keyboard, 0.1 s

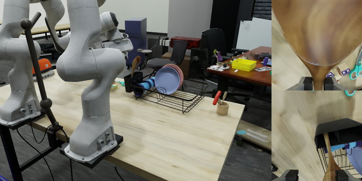R -86 349 1305, 35 84 -40, 76 -1 65, 49. L -335 481 1505, 43 85 -32, 79 -19 58, 14. Camera 593, 0 39 92, 100 1 0

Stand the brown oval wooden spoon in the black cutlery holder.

R> d1 r12 s14 i4 e5 j2 L> d15 r10 s7 i3 e6 l3 x14
